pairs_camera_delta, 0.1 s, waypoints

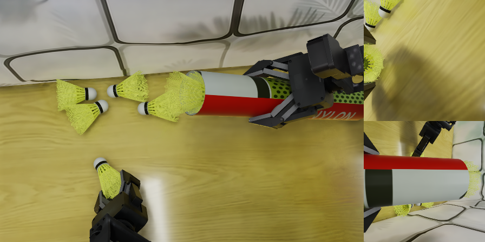R 115 -36 709, -84 23 49, -13 -96 23, 66. L -123 124 811, -19 -43 88, -70 69 19, 52. Camera 844, 0 -31 -95

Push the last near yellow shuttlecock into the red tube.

R: position x=+0 y=+0 z=+0 grip=-41 | L: position x=+10 y=-17 z=-20 rotation rx=-4.4 ry=+7.5 rz=+1.3 grip=-3
